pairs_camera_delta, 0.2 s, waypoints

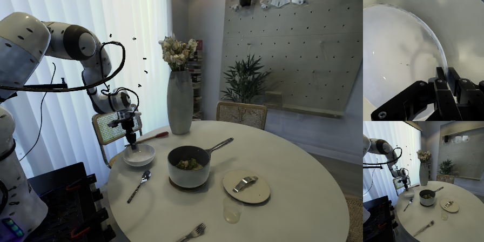R -283 153 1027, 21 98 5, -54 8 84, 8. Camera 603, -1 -92 -40

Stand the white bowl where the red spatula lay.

position x=+6 y=+9 z=+11 rotation rx=+1.0 ry=+0.8 rz=-1.8 grip=+24
